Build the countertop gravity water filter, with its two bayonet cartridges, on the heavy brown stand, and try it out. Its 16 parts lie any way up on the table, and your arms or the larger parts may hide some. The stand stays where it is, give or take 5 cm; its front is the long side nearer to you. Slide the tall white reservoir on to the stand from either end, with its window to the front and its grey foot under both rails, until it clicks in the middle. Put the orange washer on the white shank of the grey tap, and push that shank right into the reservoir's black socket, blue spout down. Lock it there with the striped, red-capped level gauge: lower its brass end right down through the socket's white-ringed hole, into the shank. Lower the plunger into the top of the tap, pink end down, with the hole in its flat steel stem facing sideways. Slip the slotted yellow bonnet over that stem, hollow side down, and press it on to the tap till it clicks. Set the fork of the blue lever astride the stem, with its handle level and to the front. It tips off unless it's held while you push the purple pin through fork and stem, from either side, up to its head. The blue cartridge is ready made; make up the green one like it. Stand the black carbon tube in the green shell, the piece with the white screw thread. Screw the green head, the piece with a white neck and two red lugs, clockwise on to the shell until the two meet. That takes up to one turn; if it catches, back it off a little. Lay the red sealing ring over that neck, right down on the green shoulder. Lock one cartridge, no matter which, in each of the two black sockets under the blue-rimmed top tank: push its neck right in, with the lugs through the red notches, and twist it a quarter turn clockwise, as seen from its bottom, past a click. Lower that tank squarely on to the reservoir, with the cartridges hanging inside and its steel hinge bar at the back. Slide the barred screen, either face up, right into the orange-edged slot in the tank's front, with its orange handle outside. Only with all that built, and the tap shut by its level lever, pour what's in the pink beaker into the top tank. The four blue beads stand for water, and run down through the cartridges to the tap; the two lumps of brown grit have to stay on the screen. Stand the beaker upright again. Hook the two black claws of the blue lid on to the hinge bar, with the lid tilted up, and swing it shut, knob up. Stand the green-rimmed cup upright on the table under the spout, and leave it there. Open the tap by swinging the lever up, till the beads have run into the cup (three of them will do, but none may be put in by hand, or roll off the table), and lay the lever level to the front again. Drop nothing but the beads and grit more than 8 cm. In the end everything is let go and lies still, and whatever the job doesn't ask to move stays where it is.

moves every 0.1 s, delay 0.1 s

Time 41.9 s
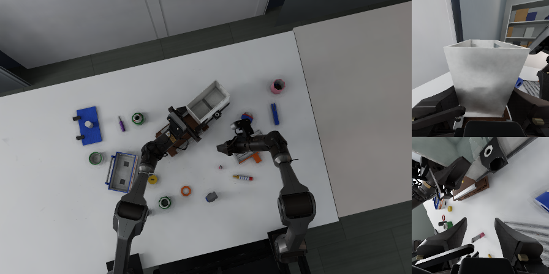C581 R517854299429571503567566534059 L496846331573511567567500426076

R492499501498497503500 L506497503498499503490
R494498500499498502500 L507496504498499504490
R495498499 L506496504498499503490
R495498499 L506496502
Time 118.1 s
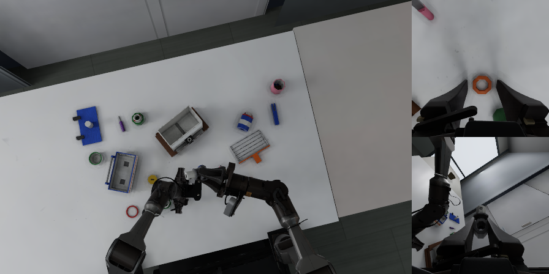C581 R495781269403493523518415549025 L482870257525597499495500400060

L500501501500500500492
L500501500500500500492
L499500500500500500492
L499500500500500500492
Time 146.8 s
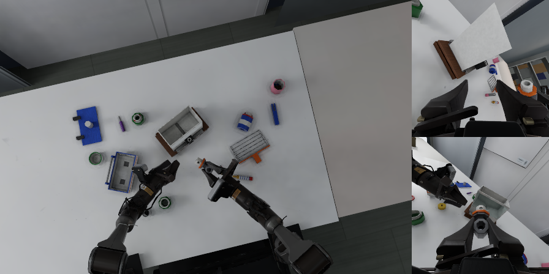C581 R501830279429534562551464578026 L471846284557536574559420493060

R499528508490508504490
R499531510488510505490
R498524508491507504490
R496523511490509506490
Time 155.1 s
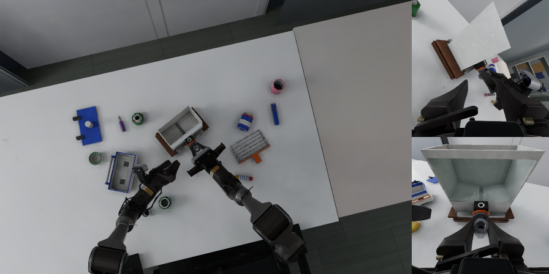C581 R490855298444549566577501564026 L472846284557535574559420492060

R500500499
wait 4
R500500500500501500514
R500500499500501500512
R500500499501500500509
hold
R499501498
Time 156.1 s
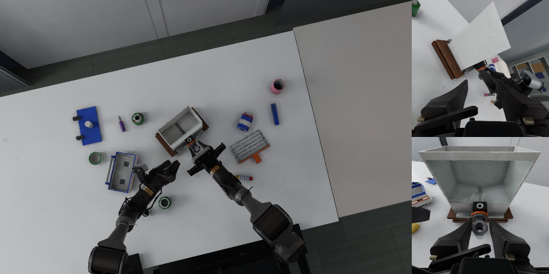C581 R490855299444549567578501563036 L472846284557535574559420492060

R500503497
R500503497
R500503497
R500503497
R500503497
R500503497
R500503498
R501503498
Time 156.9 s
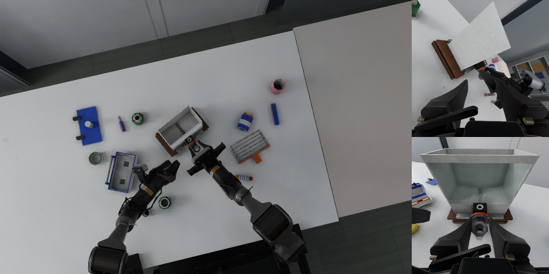C581 R490854299444548568577501563036 L472846284557535574559420492060

R501503498
R501503498
R501503498
R501503498
R501503498
R501502499
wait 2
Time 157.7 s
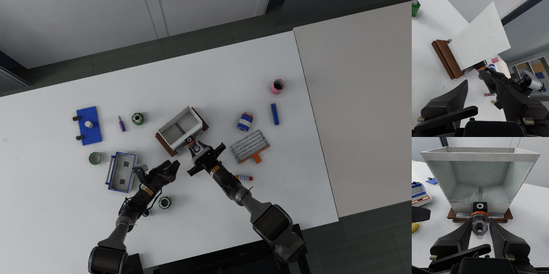C581 R490855299444548567577501563036 L472846284557535574559420492060

hold
R504498495
R508494491
R515486482499501500500
R519478476499501502500
R518479478
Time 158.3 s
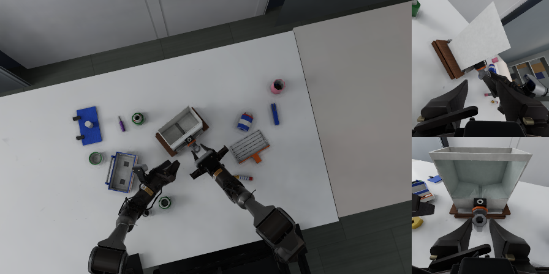C581 R493853295444549567577501563036 L472846284557535574559420492060

R518484481493505505500
R519487483487509508500
R520490484482512511500
R520492485481513512500
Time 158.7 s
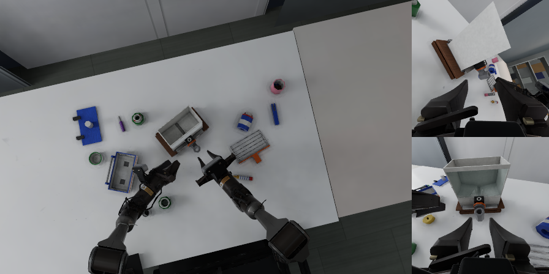C581 R499847288445551566580509559036 L472846284557535574559420492060

R520495487481514512500
R522496489481515511500
R523496491481516511500
R523497491481517511500
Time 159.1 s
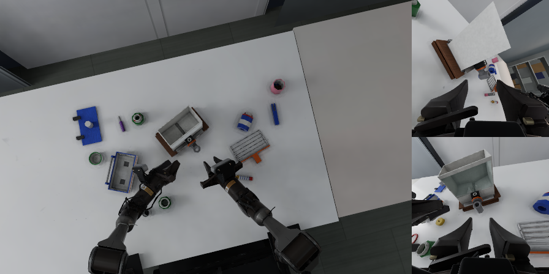C581 R504845283448557563585529544036 L472846284557535574559420492060

R523498492482517511500
R523498492482517511500
R522499492482517511500
R521499492482517510500
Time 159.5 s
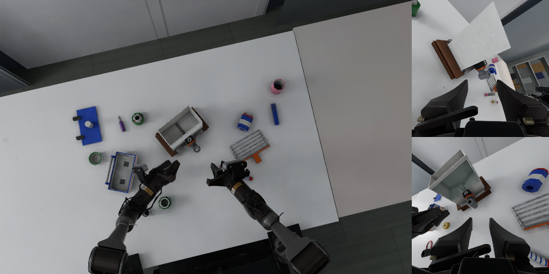C581 R511844280452563561586546520036 L472846284557535574559420492060

R521500492483517509500
R521500492483517509500
R521501493483517509500
R520501493483518510500
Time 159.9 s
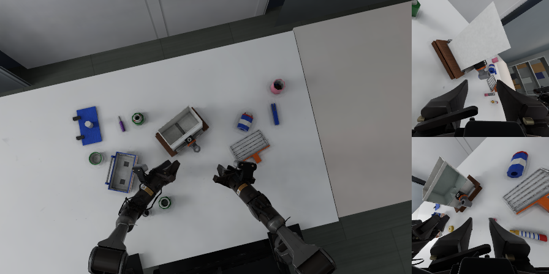C581 R517843278457569558583556495036 L472846284557535574559420492060

R519502493483518509500
R518501492484518509500
R518501493484519508500
R518500494484519508500
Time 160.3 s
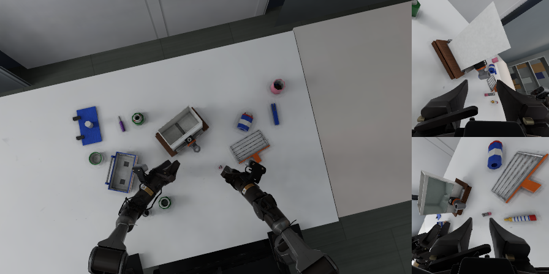C581 R522844275460575553573561468036 L472846284557535574559420492060

R518501495484519508500
R516499495485518508500
R515499496485519508500
R514499496485520508500
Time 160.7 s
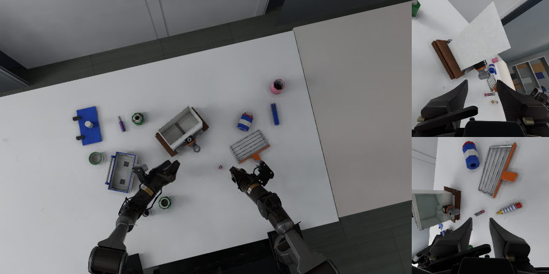C581 R528846273465581547560558444036 L472846284557535574559420492060

R513499496485520507500
R513500496484520507500
R513500496484520506500
R513502496484520506500
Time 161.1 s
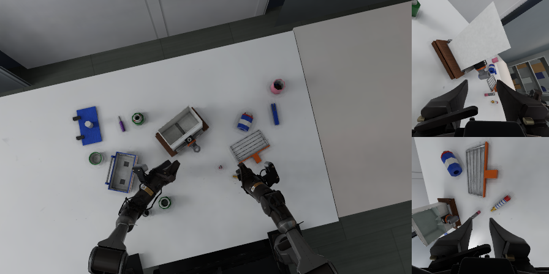C581 R532846271468586540542550424036 L472846284557535574559420492060

R512504496483520505500
R511506496483520505500
R510506496482520504500
R509507495482520504500
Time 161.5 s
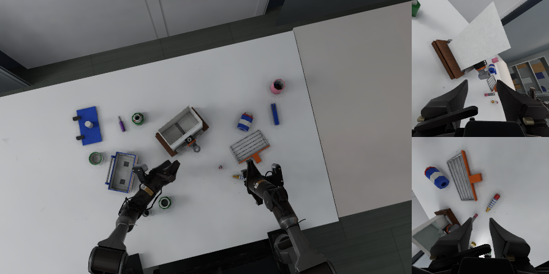C581 R536848270472591531522538410036 L472846284557535574559420492060

R508508496481519504500
R508509496481519503500
R505510496480518502500
R504511496480518502500
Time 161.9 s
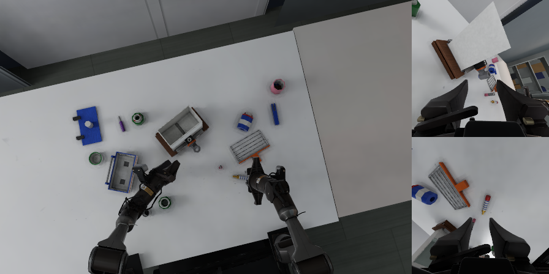C581 R539851270474595519502520402036 L472846284557535574559420492060

R502512497484514501500
R500510497489509501500
R498508498493506501500
R498507499495504501500
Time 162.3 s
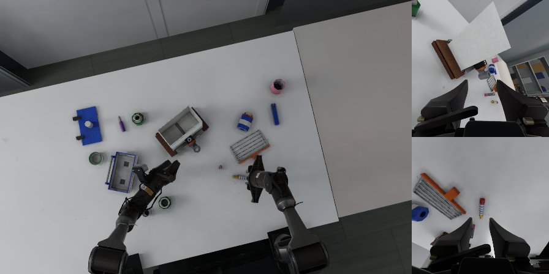C581 R539855269475597509490506401036 L472846284557535574559420492060

R498507500495504501500
R498507500495504501500
R498505500496503500500
R499502501498503500500
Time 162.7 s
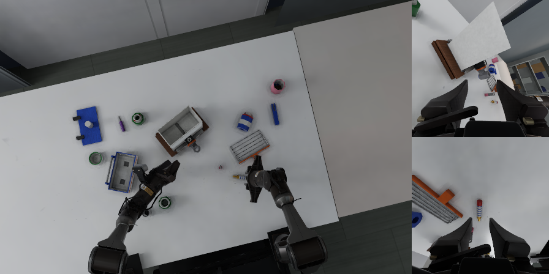C581 R539858268475597504488501401036 L472846284557535574559420492060

R499500502
hold
hold
hold
hold
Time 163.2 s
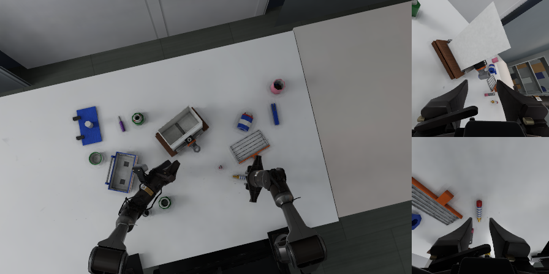C581 R539858269476597504486501401036 L472846284557535574559420492060

hold
hold
hold
hold
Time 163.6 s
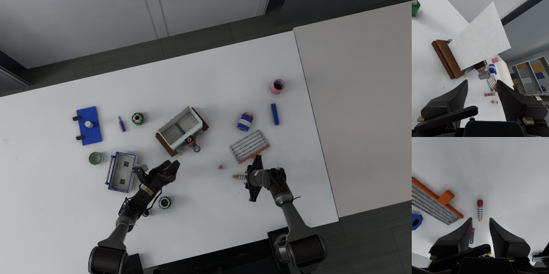C581 R538858269475597504485501401036 L472846284557535574559420492060

hold
R498510501
R497518503
R497522503
R497521501
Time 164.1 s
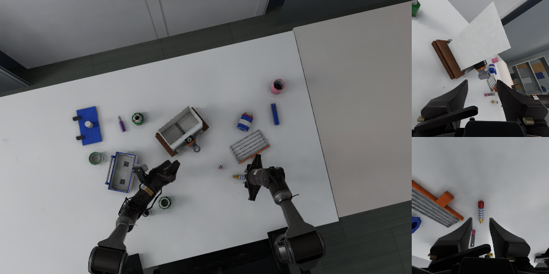C581 R538861270476597504484500401036 L472846284557535574559420492060

R497518499
R497515498
R497513497
R499509496
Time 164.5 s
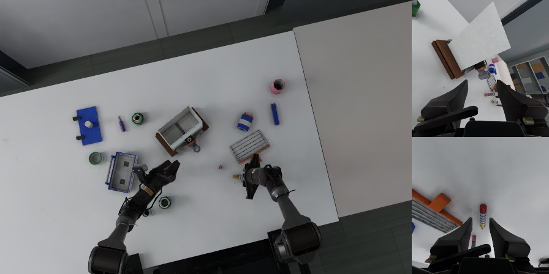C581 R537866271476597504484500401036 L472846284557535574559420492060

R499508496
R499509496
R499510496
R499510496
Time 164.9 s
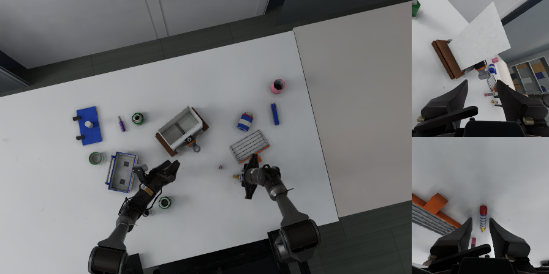C581 R536869271475597504484500401036 L472846284557535574559420492060

R500507496
R501504496
R501504496
R501504496
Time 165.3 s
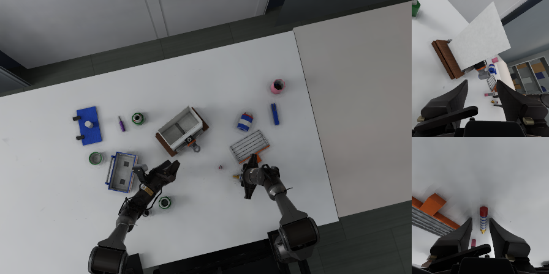C581 R536870271475597505484501401036 L472846284557535574559420492060

R501504496
R501504496
R501504496
R501504496
R501504496
R501503496
R502503496
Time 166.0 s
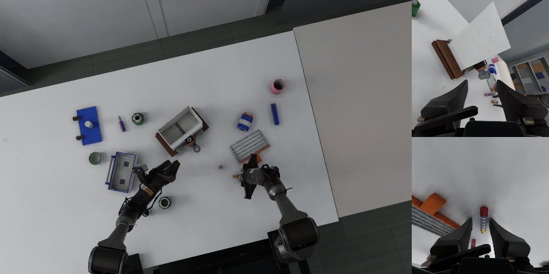C581 R535870271475597505484501401036 L472846284557535574559420492060

R502503496
R501503496
R502504495
R502505494
R502505494
R502504495
R502504494
R502504495
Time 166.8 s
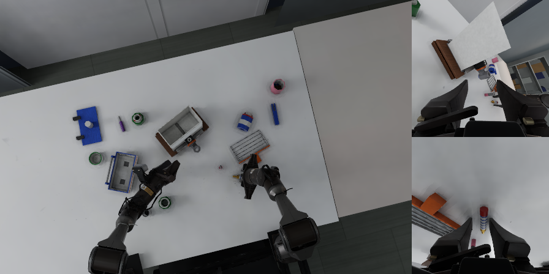C581 R535870271475597506484502401036 L472846284557535574559420492060

R502504494
R502504494
R502504495
R502504495
R502504494
R502504494
R502504495
R502504495
R502504494
R502505494
R502506493
R502506493
R502505493
R502505493
R502505493
R502505493
R502505493
R502505493
R502505493
R502505493
R502505493
R502505493
R502505493
R502505493
R502505493498499499495
R502505493498499499495
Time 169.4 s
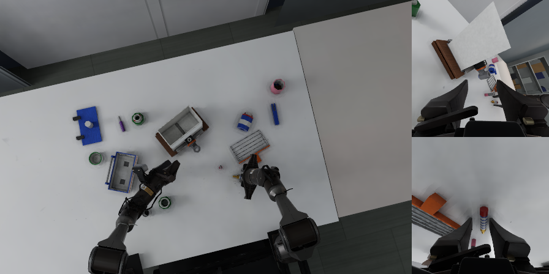C581 R535870272475597506484502401035 L472846284557535574559420492060

R502506492497499499491
R502505492497499499491
R503505492497499499491
R503505492497499499491
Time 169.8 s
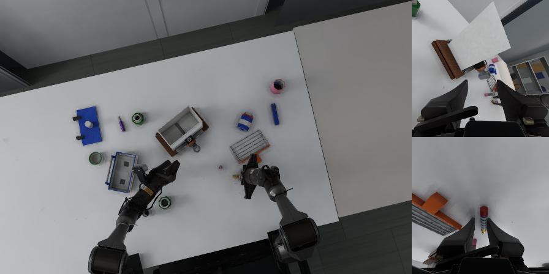C581 R535870272475596507484503401024 L472846284557535574559420492060

R503505492497499499491
R502505491496499499491
R502505489495499499493
R502505488495499500494
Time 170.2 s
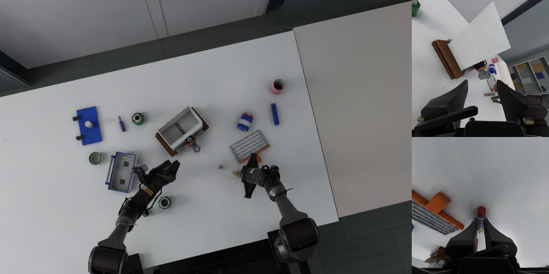C581 R535870273475596509484505401013 L472846284557535574559420492060

R502505488495499500495
R502505488495499499495
R502505488495500499506
R502505488495500499500
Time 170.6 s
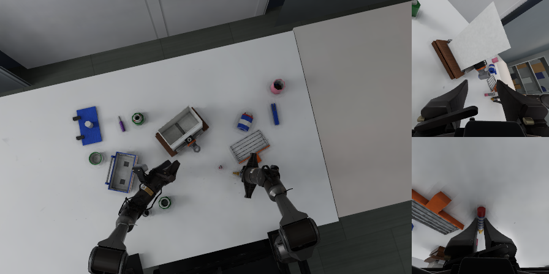C581 R535870273475596509485506401012 L472846284557535574559420492060

R502506488495500499500
R502505488495500500500
R502505488495500500500
R502505488495500499500
R502505488495500499500
R502506488495500499500
R502505488495500499500
R502505488495500499500
R502505488495500499500
R502505488495500499500
R502505488495500499500
R502499488495500500500 L498498485499501497500
R502494488495500500500 L496496472498502495500
R502491488495500499500 L496494466498503493500
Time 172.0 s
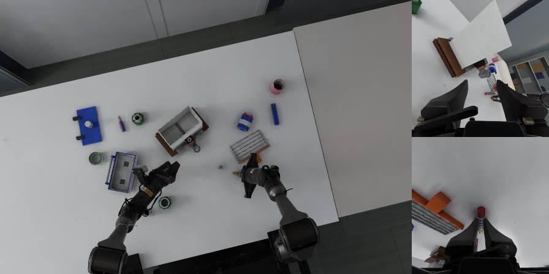C581 R535870273475596509485505401013 L471846281558535574558419493060

R502491490496499499500 L498491476499502494500
R501488495 L499491480500502495500
R500487499 L499491482500502495500
R500486501 L498492482500502496500
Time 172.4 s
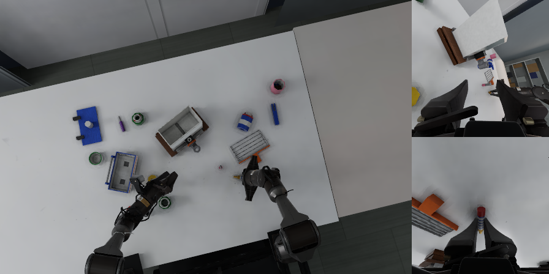C581 R536869269476597504485500401013 L470846273561534572553415495060

R499486502 L499492484500502496500
R499487502 L499493487500501497500
R499488502 L500493489500501497500
R500489502 L500494490500501497500
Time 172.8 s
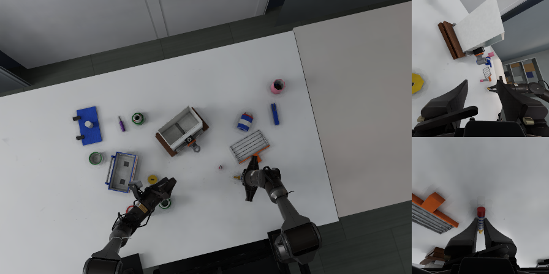C581 R536867269476597503485500401013 L470845268563533571550414495060

R499489503 L500494490500501497500
R499489503 L500494490501501497500
R499489503 L500494492
R500490503 L500495495
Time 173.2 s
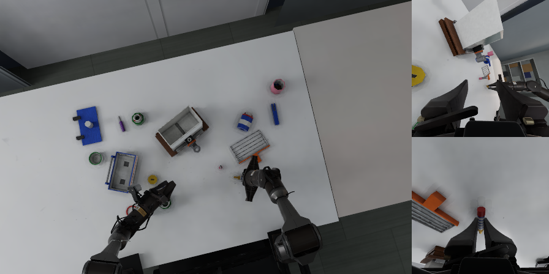C581 R536866269476597503485500401013 L469844265564532570548412496060

R500491503 L500495498
R500492502 L500495499
R499492503 L501495499
R499492503 L501495499
R500492502 L501495499
R500492502 L501496499
R500492502 L501496499
R500493502 L501496499
R500493502 L501496499
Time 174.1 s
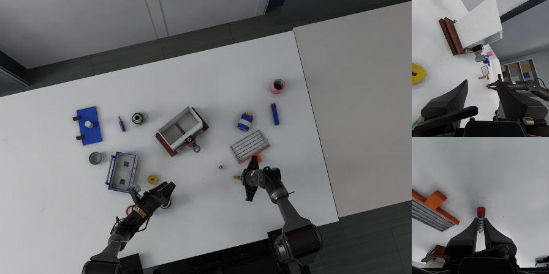C581 R536865269476597503486500401013 L469844264564531570547412496060

R499494502 L501496499
R499494502 L501496499
R499495502 L500497499
R500495502
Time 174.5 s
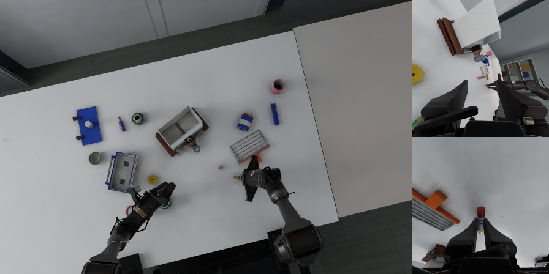C581 R536865269476597503486500401013 L469843264565530570547412495060

R500495502
R500495502
R499495502
R499495502
R500496502
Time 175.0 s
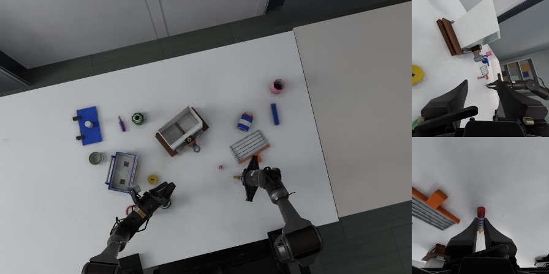C581 R536864269475597504486500401013 L469843264565530570547412494060

R500497502
R500497501
R500497501
R500497501
R500497501
R500497501
R500498501
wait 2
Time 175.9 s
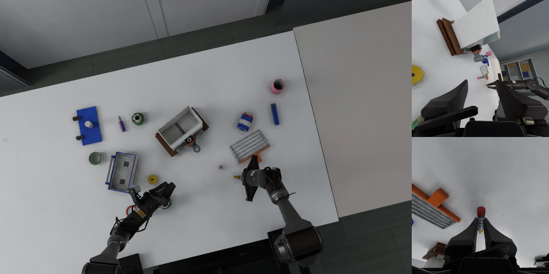C581 R536863269475597504486501401013 L469843264565530570547412494060

hold
R499499501502498500500
R499498502505495500500
R496497504509489499500
R494496505513484498500
R493495505515482498500
R492494506516481498500
